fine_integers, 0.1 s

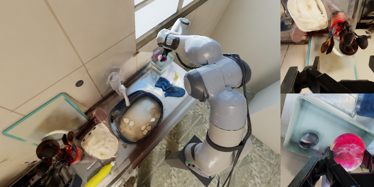R 622 -585 172, 20 11 -97, -46 89 0, 53. L 351 294 442, 49 -1 -87, 2 100 0, 88. Camera 221 41 1007, 32 -31 -90, -69 -72 0
62227,-58534,17174,-6986,28380,827,5266,35070,29385,44222,222,26264,-100,8791

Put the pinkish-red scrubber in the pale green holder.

62163,-58613,16451,-6938,28389,768,2828,35067,29384,44221,222,26264,-100,8800
